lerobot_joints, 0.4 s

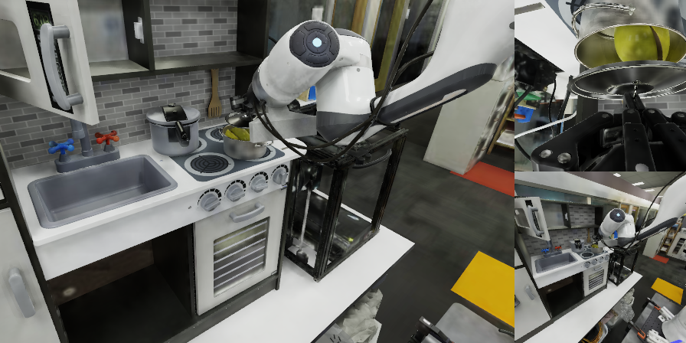R joints -4 -2 9 -123 -70 159 82, 681 38 117, 76 -30 -58, 35 94 -3, 3. Camera 97 524 381, 65 -58 -49, -64 -76 6
{"j1.pos": -4.3, "j2.pos": -2.0, "j3.pos": 8.7, "j4.pos": -123.0, "j5.pos": -69.8, "j6.pos": 158.7, "j7.pos": 81.8, "grip.pos": 3}

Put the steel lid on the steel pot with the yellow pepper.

{"j1.pos": -4.9, "j2.pos": -2.0, "j3.pos": 8.2, "j4.pos": -123.8, "j5.pos": -71.8, "j6.pos": 162.0, "j7.pos": 83.5, "grip.pos": 0}
